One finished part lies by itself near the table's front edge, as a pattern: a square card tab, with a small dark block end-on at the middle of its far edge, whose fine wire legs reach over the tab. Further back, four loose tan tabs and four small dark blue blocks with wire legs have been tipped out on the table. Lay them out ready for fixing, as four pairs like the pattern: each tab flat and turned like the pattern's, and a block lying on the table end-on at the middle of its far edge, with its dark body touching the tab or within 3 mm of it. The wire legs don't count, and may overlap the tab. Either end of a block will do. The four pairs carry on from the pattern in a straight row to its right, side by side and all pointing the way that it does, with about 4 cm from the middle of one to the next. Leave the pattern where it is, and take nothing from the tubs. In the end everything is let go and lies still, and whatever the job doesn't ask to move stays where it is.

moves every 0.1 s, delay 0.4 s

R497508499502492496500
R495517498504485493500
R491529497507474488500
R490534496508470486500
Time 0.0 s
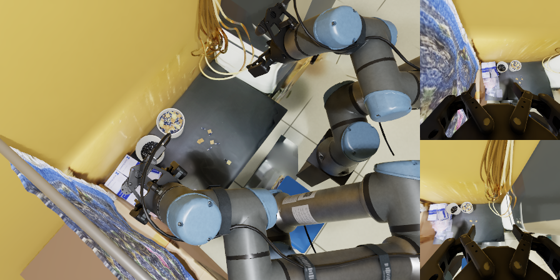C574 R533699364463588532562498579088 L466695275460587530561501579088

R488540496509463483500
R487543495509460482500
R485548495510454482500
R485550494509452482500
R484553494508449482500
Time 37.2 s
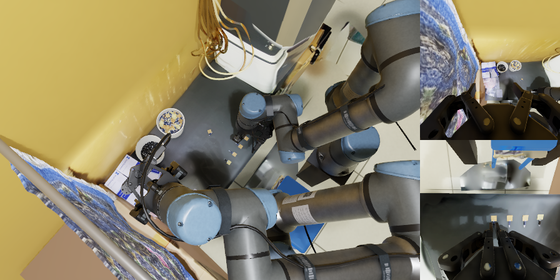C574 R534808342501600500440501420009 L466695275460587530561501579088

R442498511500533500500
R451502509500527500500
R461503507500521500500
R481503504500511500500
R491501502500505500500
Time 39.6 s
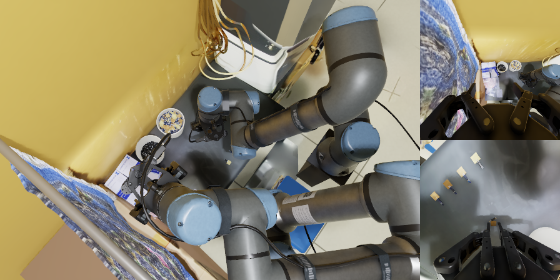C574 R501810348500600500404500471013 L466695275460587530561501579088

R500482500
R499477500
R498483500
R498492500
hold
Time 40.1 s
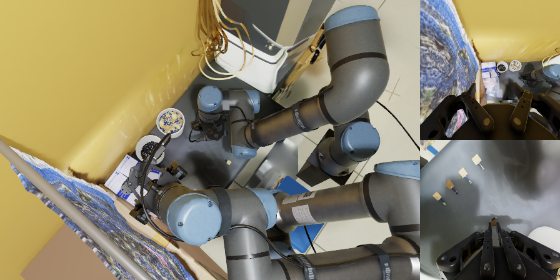C574 R501809348500600500404500471013 L466695275460587530561501579088

hold
R509498500500495500500
R519498500500491500500
R538497500500483500500
R547497500500479500500
R557498500500474500500
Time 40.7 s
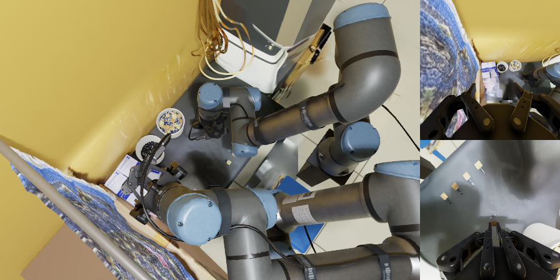C574 R501804348500600500405500470013 L466695275460587530561501579088

R559501500500473500500
R559503500500474500500
R556505500500475500500
R544505500500481500500
R534504500500484501500
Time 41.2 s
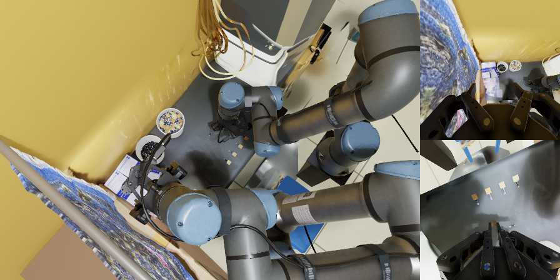C574 R520803348500600500418501443013 L466695275460587530561501579088

R517502500500492501500
R507501500500496500500
hold
hold
hold
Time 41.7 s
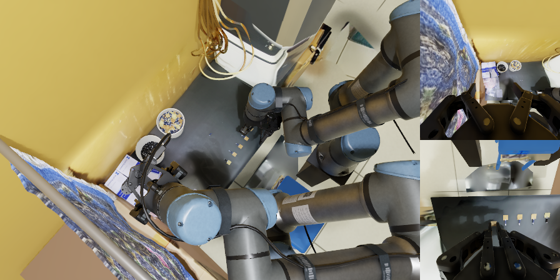C574 R541805348500600500440500420013 L466695275460587530561501579088

hold
R500506499
R500511499
R500514500
R500512500
R501508500500500500507
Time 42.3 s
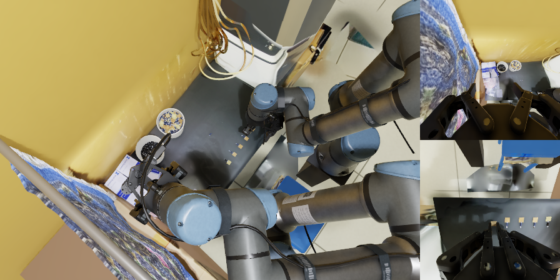C574 R542805348500600500441501419013 L466695275460587530561501579088

R502505500500500500507
R501501500500500500506
hold
hold
hold
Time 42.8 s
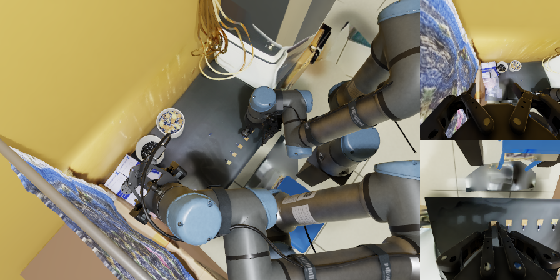C574 R542810348500600500441500419019 L466695275460587530561501579088

hold
R500496500
R500491500
R492487499500493500500
R484487498500485500500
R471488496500470500500
R464489494500462500500
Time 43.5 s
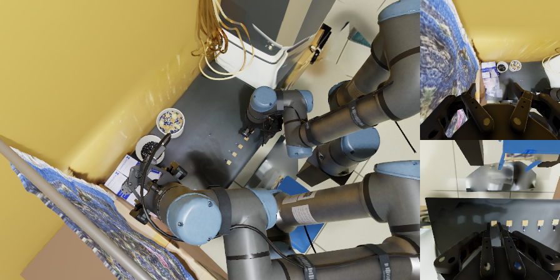C574 R542809348500600500441501419020 L466695275460587530561501579088

R454492492500452500500
R451494492500449500500
R448497492500446500500
R449499492500446500500
R452502492500450499500
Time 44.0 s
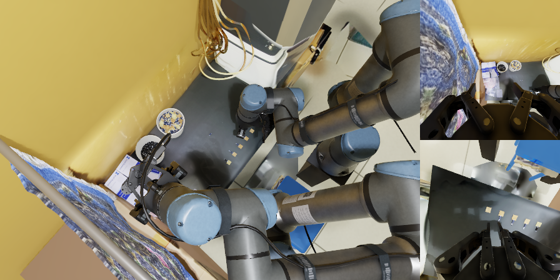C574 R531804347500600500476500403020 L466695275460587530561501579088

R456503493500453499500
R466503495500464499500
R474503496500472500500
R488502498500487500500
R495502499500495500500
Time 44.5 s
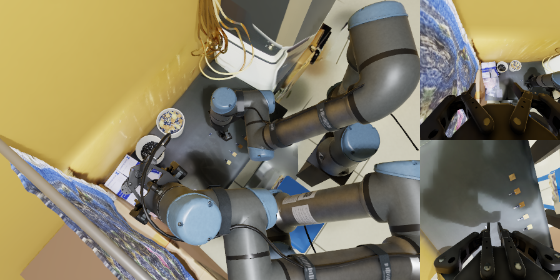C574 R509803343500600500555500417020 L466695275460587530561501579088

hold
hold
hold
hold
R502507501500499500491
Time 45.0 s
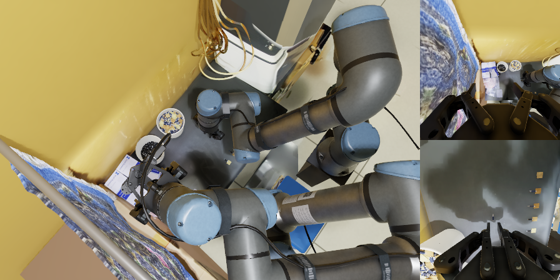C574 R500804342500600500578500437020 L466695275460587530561501579088

R503514503500499500491
R504518503500499500491
R502517503
R501511501
R501507501
R501502500
R501502500
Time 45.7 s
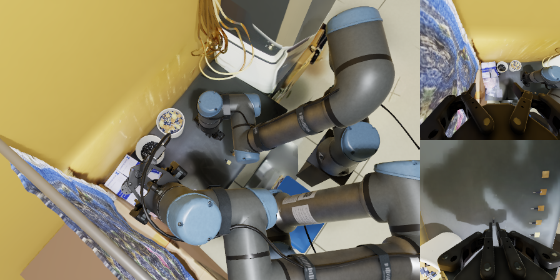C574 R501808342500600500579500438010 L466695275460587530561501579088

hold
hold
hold
hold
R501500500500500500494
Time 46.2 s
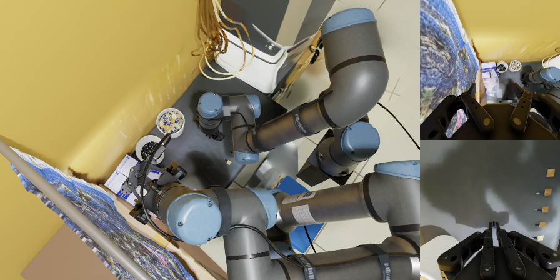C574 R501810342500600500579500438010 L466695275460587530561501579088

R500500500500500500494
R500500500500500500490
R500500500500500500495
R500495500
R500491500
R506488502500508500500
R512489503500515500500
R526490506500530500498
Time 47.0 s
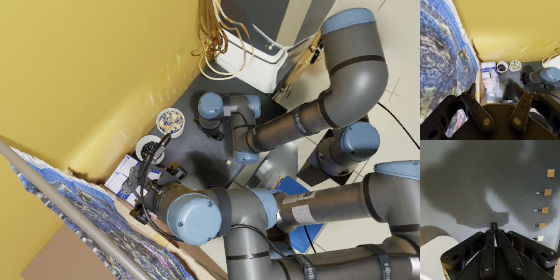C574 R501811342500600500579500438003 L466695275460587530561501579088

R533490507500538500498
R542492509500548500498
R544493509500551500498
R547497510500555500498
R546498510500555501498
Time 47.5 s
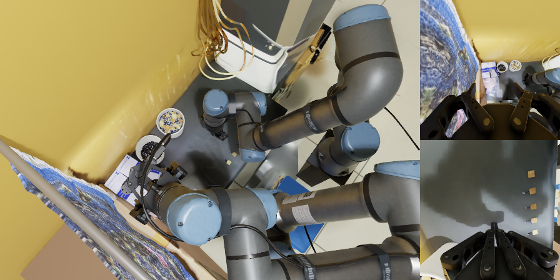C574 R507806344500600500561500421003 L466695275460587530561501579088

R543501510500550501498
R540502509500546501498
R531503507500536500498
R524502504500528500498
R512501502500514500498
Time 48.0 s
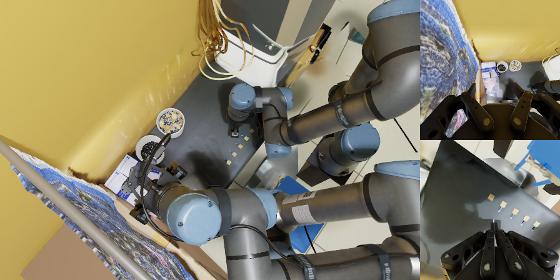C574 R527804348500600500483500401003 L466695275460587530561501579088

R505500501500505500498
hold
hold
hold
hold
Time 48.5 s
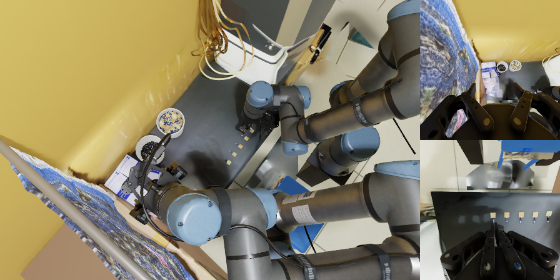C574 R539805350500600500441500419003 L466695275460587530561501579088

R499506500
R500512500
R500515500
R502513500
R502508499
R504504498500501500498
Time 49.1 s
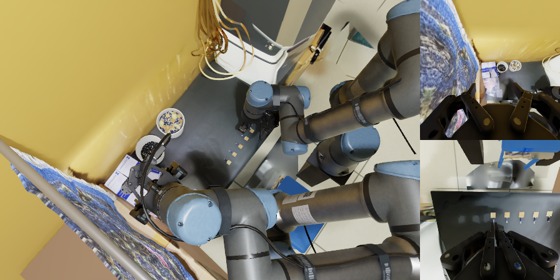C574 R539807351500600500441500419003 L466695275460587530561501579088

R503501498500501500514
R501500499500500500507
R500500500500499500507
hold
hold
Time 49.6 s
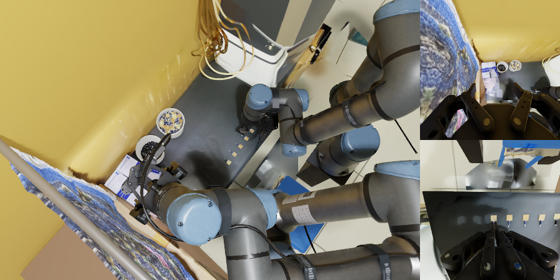C574 R539810350500600500441500419003 L466695275460587530561501579088

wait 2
R500495500
R500490500
R497478499500500500540
R495471498500500500540
R490461496500500501540
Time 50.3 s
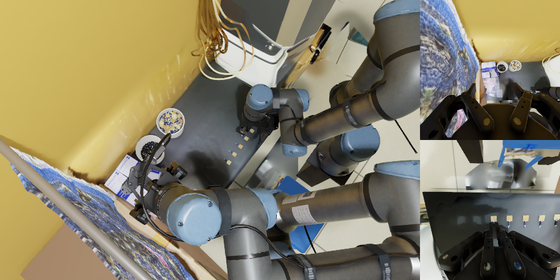C574 R540810350500600500441501419009 L466695275460587530561501579088

R487459494500500500540
R486463494500500500540
R488471495499500500539
R494485498499500501526
R497493499500500501513
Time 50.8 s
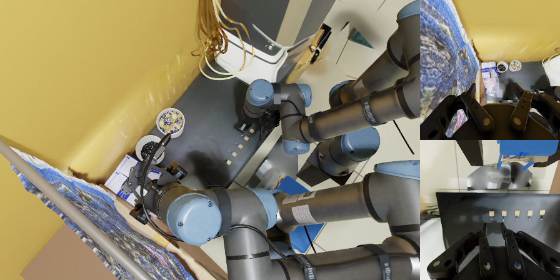C574 R538799349500600501441501419042 L466695275460587530561501579088

hold
hold
hold
hold
hold
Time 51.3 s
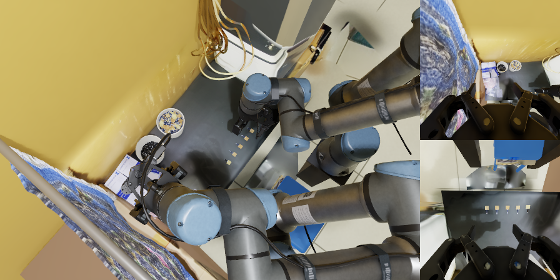C574 R534789348500600500441500419088 L466695275460587530561501579088

hold
hold
hold
hold
hold
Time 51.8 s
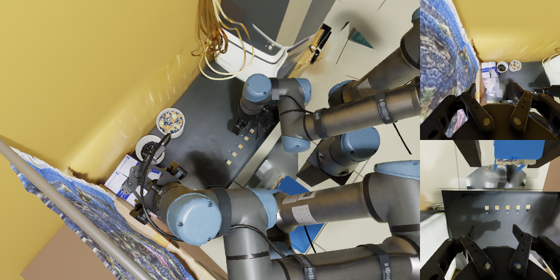C574 R534789348500600500441500419088 L466695275460587530561501579088

hold
hold
hold
hold
hold
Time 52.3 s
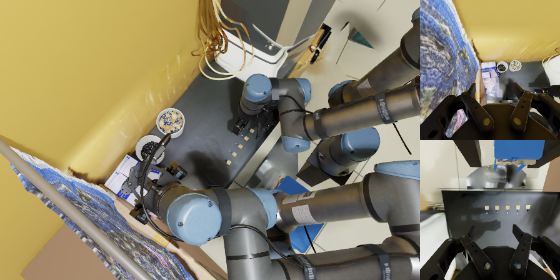C574 R534789348500600500441500419088 L466695275460587530561501579088

done
